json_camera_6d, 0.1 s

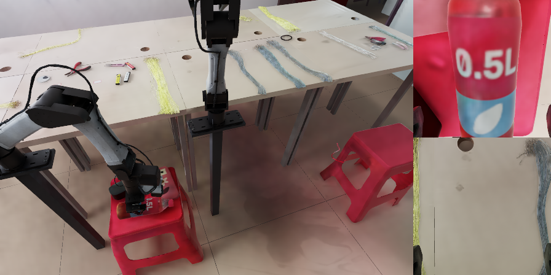R 1 -466 839, -10 27 96, 96 -23 16, 98. L -262 246 894, -2 68 73, 20 72 -67, 98. Camera 597, -2 -68 -73
{"right": {"position": [0.001, -0.466, 0.839], "rotation": [-0.265, -0.935, 0.236, 0.959, -0.232, 0.161], "gripper": 0.098}, "left": {"position": [-0.262, 0.246, 0.894], "rotation": [0.979, -0.134, 0.154, 0.203, 0.717, -0.666], "gripper": 0.098}}

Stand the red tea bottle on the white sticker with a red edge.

{"right": {"position": [0.001, -0.466, 0.839], "rotation": [-0.265, -0.935, 0.236, 0.959, -0.232, 0.162], "gripper": 0.098}, "left": {"position": [-0.256, 0.273, 0.921], "rotation": [0.975, -0.170, 0.141, 0.221, 0.709, -0.670], "gripper": 0.098}}
